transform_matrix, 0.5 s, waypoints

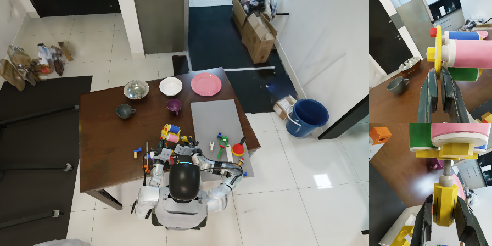R 356 3 158, 85 45 -27, 47 -41 78, 27. L 316 126 211, 99 -9 12, -3 -90 -43, 6. Camera -181 -16 1235, 51 3 -86, 7 -100 0
right matrix: -0.242 0.469 0.849 0.356 0.794 -0.407 0.451 0.003 0.558 0.783 -0.274 0.158; gripper: 0.027
left matrix: -0.142 -0.028 0.989 0.316 -0.422 -0.903 -0.086 0.126 0.896 -0.429 0.116 0.211; gripper: 0.006

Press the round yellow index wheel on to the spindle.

right matrix: -0.283 0.459 0.842 0.354 0.766 -0.420 0.487 0.013 0.577 0.783 -0.233 0.170; gripper: 0.016
left matrix: -0.142 -0.087 0.986 0.315 -0.410 -0.901 -0.138 0.111 0.901 -0.424 0.092 0.203; gripper: 0.000
